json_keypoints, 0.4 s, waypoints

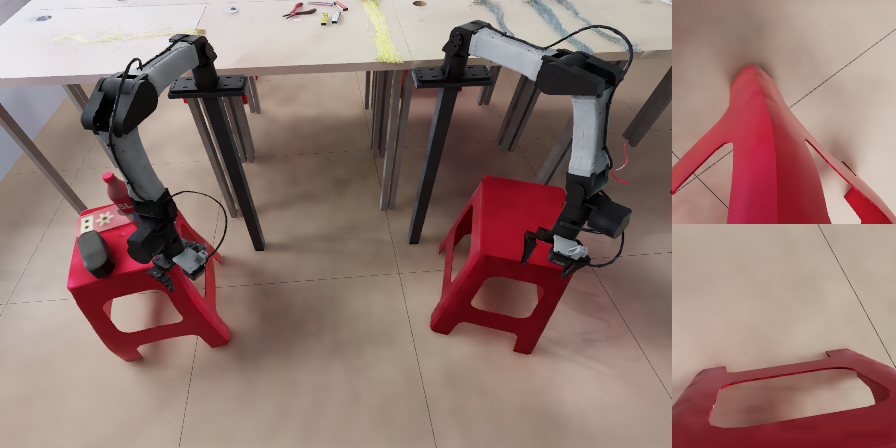R -461 -536 -273, -41 28 -87, 43 90 8, 98. L -408 427 -323, -23 -5 -97, -83 54 16, 98. Camera -954 8 550, 63 -1 -78, -4 -100 -2
{"right": {"points": [-411.3, -569.2, -168.2, -485.8, -589.4, -277.5, -435.4, -482.9, -267.6]}, "left": {"points": [-381.2, 433.4, -206.4, -457.2, 458.6, -313.5, -359.6, 395.3, -332.7]}}

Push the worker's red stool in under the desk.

{"right": {"points": [-421.5, -568.9, -171.6, -502.2, -585.8, -276.9, -449.1, -480.5, -268.1]}, "left": {"points": [-390.9, 442.2, -206.5, -468.4, 470.0, -311.9, -376.7, 398.1, -332.0]}}
